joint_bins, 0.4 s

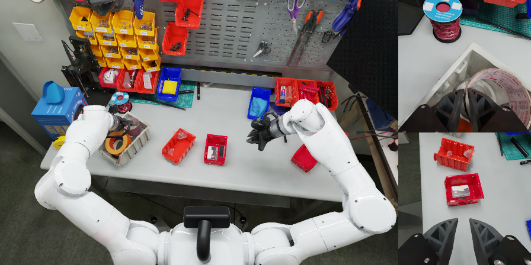R joints 63 -29 -47 -96 58 38 71, 433 -189 234, 23 47 -85, 94 -33 8, 15. L joints -57 -48 83 -80 -141 37 -4, 580 390 118, 52 -3 -85, 5 -100 7, 5. Camera -100 27 1089, 55 -1 -84, 0 -100 1

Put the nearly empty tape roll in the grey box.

128 128 128 128 128 128 128 52 128 128 128 127 128 127 129 0
